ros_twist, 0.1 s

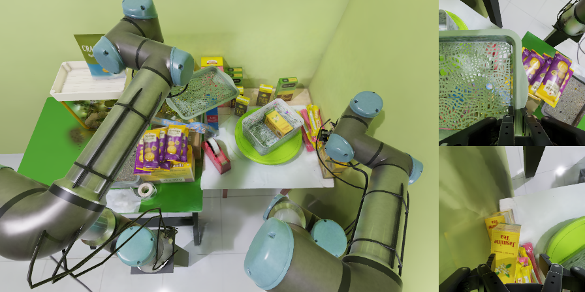R 345 -416 221, 15 -17 -97, 20 97 -14, 71. L 473 213 382, 0 -1 -100, -54 84 0, 13. Camera -83 43 1013, 48 -1 -88, -3 -100 -1

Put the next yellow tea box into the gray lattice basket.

right_twist: {linear: {x: 0.007, y: 0.004, z: -0.001}, angular: {x: 0.00, y: 0.00, z: 0.00}}
right_gripper: {position: 0.072}
left_twist: {linear: {x: 0.000, y: 0.000, z: 0.000}, angular: {x: 0.00, y: 0.00, z: 0.00}}
left_gripper: {position: 0.000}
